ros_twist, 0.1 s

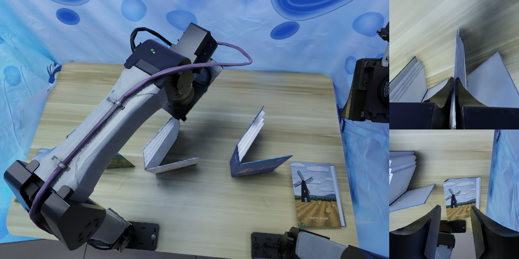R 270 -280 307, 47 -2 -88, -2 -100 1, 42. L 305 88 191, 30 -1 -96, -57 -81 -17, 2. Camera 53 0 723, 36 7 -93, 8 -100 -4

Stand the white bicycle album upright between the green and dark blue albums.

right_twist: {linear: {x: 0.000, y: 0.000, z: 0.000}, angular: {x: 0.00, y: 0.00, z: 0.00}}
right_gripper: {position: 0.042}
left_twist: {linear: {x: 0.032, y: 0.011, z: -0.064}, angular: {x: -0.02, y: 0.21, z: 0.01}}
left_gripper: {position: 0.000}
